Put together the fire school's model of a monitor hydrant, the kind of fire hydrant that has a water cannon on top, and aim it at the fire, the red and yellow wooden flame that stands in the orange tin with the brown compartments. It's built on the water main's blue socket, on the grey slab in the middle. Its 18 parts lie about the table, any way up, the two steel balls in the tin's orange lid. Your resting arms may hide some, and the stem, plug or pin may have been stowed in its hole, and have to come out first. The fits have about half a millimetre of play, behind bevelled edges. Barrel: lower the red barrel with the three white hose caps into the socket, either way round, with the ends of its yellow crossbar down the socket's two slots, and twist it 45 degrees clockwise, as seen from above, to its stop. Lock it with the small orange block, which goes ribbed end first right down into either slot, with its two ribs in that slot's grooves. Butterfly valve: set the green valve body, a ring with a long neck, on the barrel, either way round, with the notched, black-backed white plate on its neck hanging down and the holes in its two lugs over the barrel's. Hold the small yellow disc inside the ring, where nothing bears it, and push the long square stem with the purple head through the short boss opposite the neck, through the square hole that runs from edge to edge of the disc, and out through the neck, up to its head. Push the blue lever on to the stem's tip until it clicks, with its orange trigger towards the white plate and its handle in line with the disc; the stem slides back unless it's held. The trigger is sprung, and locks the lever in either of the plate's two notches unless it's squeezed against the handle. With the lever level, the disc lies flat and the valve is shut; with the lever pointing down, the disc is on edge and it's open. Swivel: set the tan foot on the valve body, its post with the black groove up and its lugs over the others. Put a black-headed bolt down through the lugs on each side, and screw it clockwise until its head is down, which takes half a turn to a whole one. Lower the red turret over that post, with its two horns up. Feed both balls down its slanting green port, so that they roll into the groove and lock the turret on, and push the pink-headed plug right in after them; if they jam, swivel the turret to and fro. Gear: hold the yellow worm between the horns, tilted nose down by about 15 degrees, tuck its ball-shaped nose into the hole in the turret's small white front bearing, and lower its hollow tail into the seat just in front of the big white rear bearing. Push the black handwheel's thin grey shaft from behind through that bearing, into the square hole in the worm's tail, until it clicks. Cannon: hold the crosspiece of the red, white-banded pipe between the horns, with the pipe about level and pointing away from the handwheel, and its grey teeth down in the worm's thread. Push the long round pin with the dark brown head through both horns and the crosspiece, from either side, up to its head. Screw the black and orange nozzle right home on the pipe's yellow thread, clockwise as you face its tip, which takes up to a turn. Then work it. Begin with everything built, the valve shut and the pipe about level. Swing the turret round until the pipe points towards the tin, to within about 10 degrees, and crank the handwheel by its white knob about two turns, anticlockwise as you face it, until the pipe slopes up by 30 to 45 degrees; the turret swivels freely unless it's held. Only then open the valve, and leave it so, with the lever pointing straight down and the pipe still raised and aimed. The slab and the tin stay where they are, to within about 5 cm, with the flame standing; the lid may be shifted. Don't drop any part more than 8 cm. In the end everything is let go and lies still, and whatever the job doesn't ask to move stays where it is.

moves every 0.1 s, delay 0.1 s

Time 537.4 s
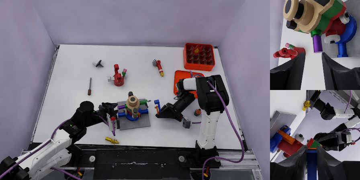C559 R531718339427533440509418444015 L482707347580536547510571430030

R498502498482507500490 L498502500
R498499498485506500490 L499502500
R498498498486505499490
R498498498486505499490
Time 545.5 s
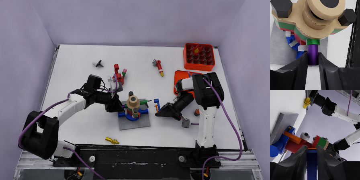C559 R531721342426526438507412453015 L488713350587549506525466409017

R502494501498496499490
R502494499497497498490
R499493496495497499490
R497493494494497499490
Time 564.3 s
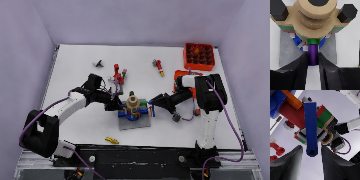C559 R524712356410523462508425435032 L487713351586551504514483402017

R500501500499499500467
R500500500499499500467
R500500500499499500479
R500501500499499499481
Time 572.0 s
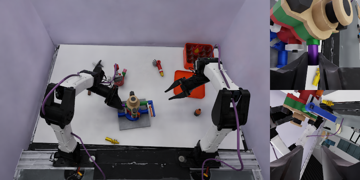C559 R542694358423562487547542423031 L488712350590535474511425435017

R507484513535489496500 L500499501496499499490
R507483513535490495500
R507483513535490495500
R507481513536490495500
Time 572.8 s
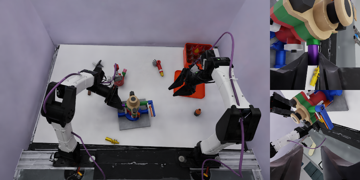C559 R545685359427568510560570462031 L488712350590533473510422438017

R506479518537491492500
R506478518537491491500
R506478518537492491500
R506478518537492490500
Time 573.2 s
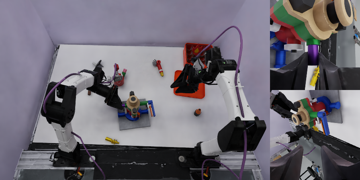C559 R547680360430568522566573482031 L488712350590533473510422438017

R505479518537492490500
R505480518536492489500
R504482518535493489500
R504481519535493488500
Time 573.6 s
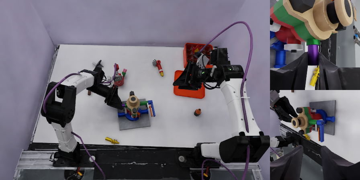C559 R549674362433564538571570507031 L488712350590533473510422439017

R504479519536494488500
R504477520537495488500
R504475520537496487500
R504474521537496487500
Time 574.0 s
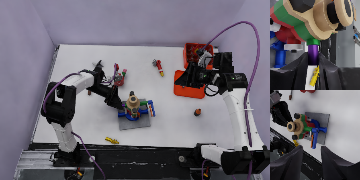C559 R550670362437558551576559527031 L488712350590533473510422439017

R504473522536497487500
R504478521529498489500
R503479520527499490500
R503479520525499491500
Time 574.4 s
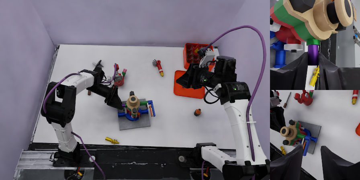C559 R552665363441549564580542543031 L488712350590533473511422439017

R502480518524499491500
R502479517523499492500
R500480514523499493500
R499483510523499493500
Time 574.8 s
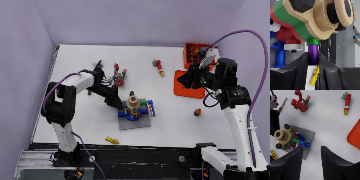C559 R552662364443543570582531548031 L488712350590533473511422439017

R499484509521499493500
R499483511518499495500
R500482514514499496500
R499486516511500497500
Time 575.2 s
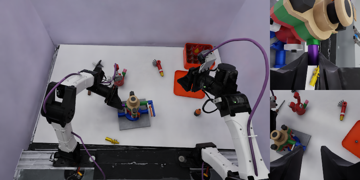C559 R552661363444537574583522552031 L488712351590533473511422439017

R499488515510500497500
R499488515509500498500
R499489513508499498500
R499491510507500499500
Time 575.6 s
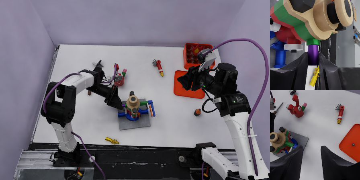C559 R552660364444536575583519553031 L488712351590533473511422439017

R499492506505500500500
R499493503504500500500
R499497500
hold
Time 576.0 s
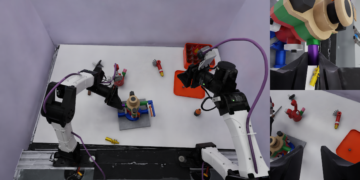C559 R552658367445532577583515554031 L488712351590533473511422439017

R500501498
R500501498
R500501498
R500501498
R500501498
R500501498
R500502499
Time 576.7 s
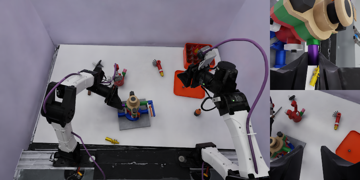C559 R552658367444531577583514554031 L488712351590533473511422439017

R500502499
R500502499
R500502499 L500500500500500499515
R500502499 L501500500500500499515
L501499500500500499514
L501499497
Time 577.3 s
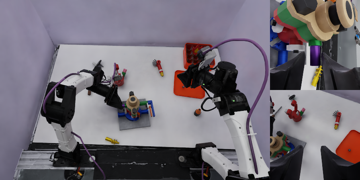C559 R552658367444532577583515554031 L487712352591533474511423437030

L501499494497501500500
L501499494497501500500
L501499495497501500500
L493495496496501501500
L485492497495502503500
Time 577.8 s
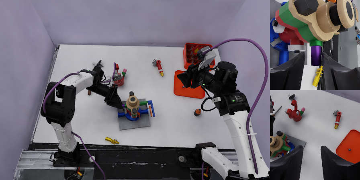C559 R552658367444532577583515554031 L487712352591533474511423437030

L480492503496502506500
L476497507495501511500
L480499512498502514500
L485497516501503516500
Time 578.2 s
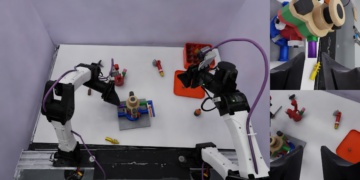C559 R552658367444532577583515554031 L484707354590535474512423438030

L488500515502503519511
L487506512501501521511
L485513507497499523508
L484515507496498524500
